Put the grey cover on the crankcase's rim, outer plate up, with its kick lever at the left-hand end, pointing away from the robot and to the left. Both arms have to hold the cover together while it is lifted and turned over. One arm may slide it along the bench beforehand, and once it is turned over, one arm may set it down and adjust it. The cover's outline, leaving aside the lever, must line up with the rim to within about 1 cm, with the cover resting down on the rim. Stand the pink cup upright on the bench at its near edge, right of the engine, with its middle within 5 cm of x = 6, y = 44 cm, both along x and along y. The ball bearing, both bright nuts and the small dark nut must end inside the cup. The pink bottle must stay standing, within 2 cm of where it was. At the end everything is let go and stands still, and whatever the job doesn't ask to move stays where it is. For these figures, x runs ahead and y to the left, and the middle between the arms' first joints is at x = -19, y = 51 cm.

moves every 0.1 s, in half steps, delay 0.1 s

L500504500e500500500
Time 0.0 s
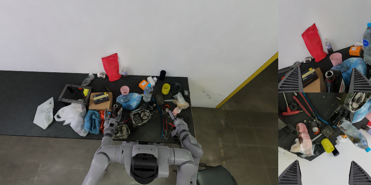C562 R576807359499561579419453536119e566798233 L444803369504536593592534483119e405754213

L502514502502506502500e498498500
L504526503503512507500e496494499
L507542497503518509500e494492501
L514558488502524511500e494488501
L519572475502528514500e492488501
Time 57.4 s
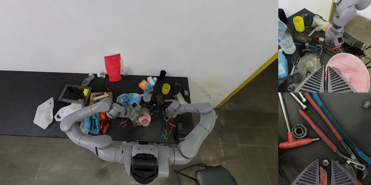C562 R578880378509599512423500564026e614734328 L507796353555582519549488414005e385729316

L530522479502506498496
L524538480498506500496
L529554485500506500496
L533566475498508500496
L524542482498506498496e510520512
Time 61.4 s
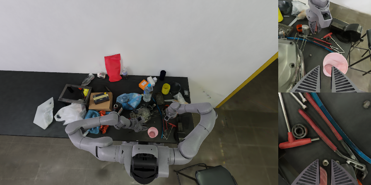C562 R578880378509599512423500564026e614734328 L513831340558580513537488408026e387743314

L423490497500492502500
L437496501499492504500
L457500501499494504500
L471508479e494508440
L452520459490496500500e485544398
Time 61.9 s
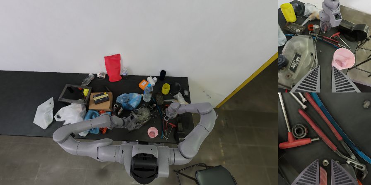C562 R578880378509599512423500564026e614734328 L501825344557580519542492409026e380729299

L427520455490494500500e480596360
L404514459490488500500e479608332
L377514462487482502500e484588316
L356518464485476503500e488552315
L354522462483476505500e496518329
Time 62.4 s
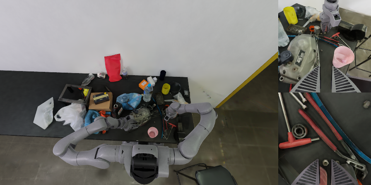C562 R578880378509599512423500564026e614734328 L492822344558578521542494409026e378740280

L378522456485482503500e502492362
L421510456488488500500
L440488473492492497500
L441480488496492499500
L436458493498492500500
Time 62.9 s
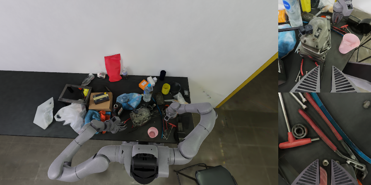C562 R578880378509599512423500564026e614734328 L466821339554581523553489416026e379739251

L432436496498492500500e509462447
L436426497498492500500e509460459
L446422493496492499500
L468456494496494499500
L492492497
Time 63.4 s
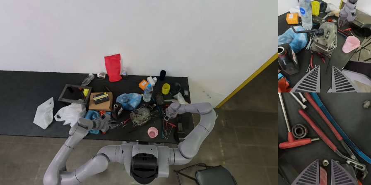C562 R578880378509599512423500564026e614734328 L451804339552581527558489419026e381732241

hold
hold
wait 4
R500502502
R500504502
R500504502
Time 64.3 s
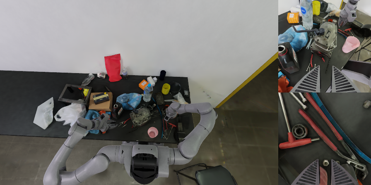C562 R578880378509599511423500564026e614734328 L450803339552581526558488420026e381732240

R500504502
R499504504
R497506504
R495506503500498502500
R495504503
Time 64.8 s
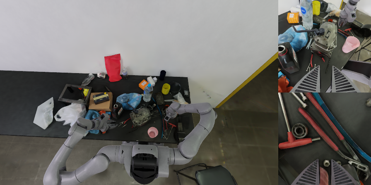C562 R578881378509599511423500564026e613735328 L450803339552581526558488420026e381732240

R497502504
R497504504
R497504504
R495504505
R495504505
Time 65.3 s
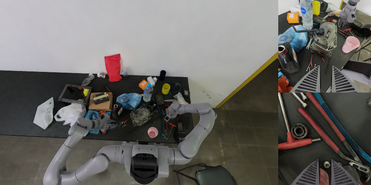C562 R579883378509599511423500564026e613735328 L450803339552581526558488420026e381732240

R495504505
R495504503
R495504505
R497502506
R495502505
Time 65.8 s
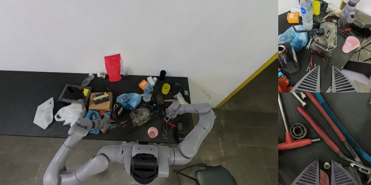C562 R579884378509599511423500564026e613736329 L450803339552581526558488420026e381732240

R500500500
hold
hold
R500498500
R500496500
hold
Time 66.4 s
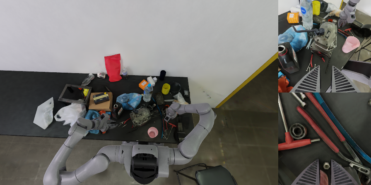C562 R578884378508599511423499564025e613736328 L450803339552581526558488420026e381732240

R502498502500500500474
R502498500500500500474
R502498500500500500486
R500500500500500500486
R500500500498500500486
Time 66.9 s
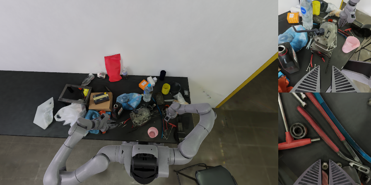C562 R578883378508599511423499564015e614735328 L450803339552581526558488420026e381732240

R495460495
R490420488
R477406482
R468408476
R463412469
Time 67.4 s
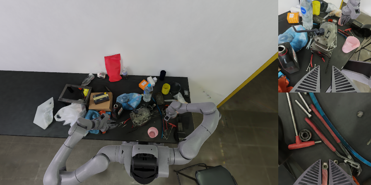C562 R576872375508599510422500563015e616728326 L450803339552581526558488420026e381732240

R463414467
R462414465
R462414465
R461414467
R459414470
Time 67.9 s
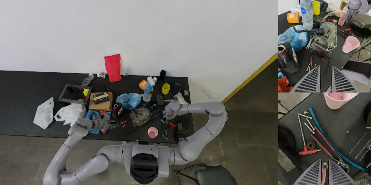C562 R565849363509599510423501563015e619716322 L450803339552581526558488420026e381732240

R476448486
R492480501
R500496502
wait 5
R462512473498482500490e484506522
R381540402487440502490e448530566
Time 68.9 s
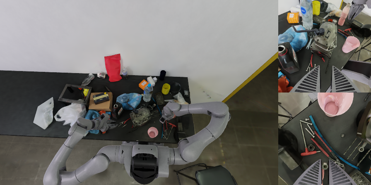C562 R560840360508599511422500562015e618713322 L450803339552581526558488420026e381732240

R322560324478408508490e417556593
R351552317476422508490e424560576
R433528395485464503490e459536535
R486512465496490501490
R497504493
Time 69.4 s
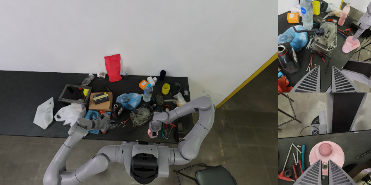C562 R532848333500600502402500517015e606721336 L450803339552581526558488420026e381732240

R499504496
R500504498
R500504498
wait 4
R498536502498502500490e488518508
R496612501e463562524
R497670493e444596531
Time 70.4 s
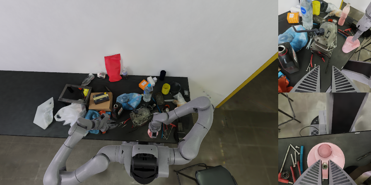C562 R532854333500600502401499517015e604724337 L450803339552581526558488420026e381732240

R497646481500498500490e449588522
R495570483e474546510
R497516493
R500502502
hold
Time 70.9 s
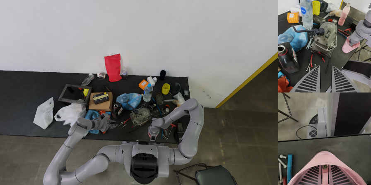C562 R531877331499600502401499516015e597737340 L450803339552581526558488420026e381732240

hold
R500500502500500500514
R500500500500500500507
R500500500500500500505
hold
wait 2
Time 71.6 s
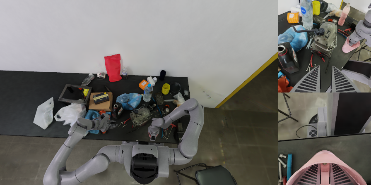C562 R531877332500600502401499517022e597736340 L450803339552581526558488420026e381732240

R498450500
R498402500
R497380508
R500378510
R517386531
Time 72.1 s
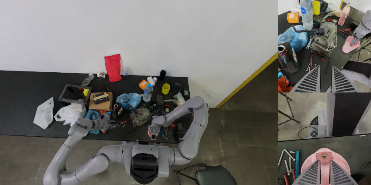C562 R531859331500600501401499517021e601725338 L450803339552581526558488420026e381732240

R533396553
R541402566
R546404571
R530442548
R511480520
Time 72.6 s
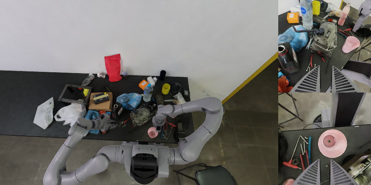C562 R539835342499600502401499516021e612709329 L450803339552581526558488420026e381732240

R504496501
R504498499
R504498499
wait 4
R502504502e497500504
R504512511e492504509
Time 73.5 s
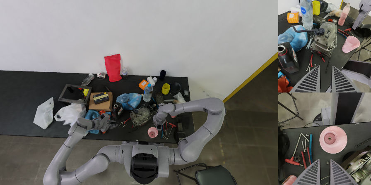C562 R540834343500600502401499517021e613708327 L450803339552581526558488420026e381732240

R506526523498500500500e487508514
R510540534496500497500e482514521
R517552542496500497500e477518524
R524562547494500497500e475520526
R530570550494500497500e473524528
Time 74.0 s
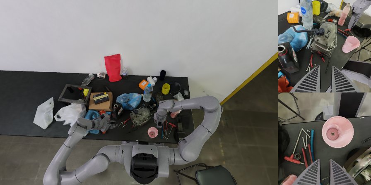C562 R544843351501600499402502518021e610710331 L450803339552581526558488420026e381732240

R537576553494498497500e470528529
R543578554495496495500e466532531
R549576555497496495500e464536530
R551574554497494495500e463538528
R552568552497494493500e461540528
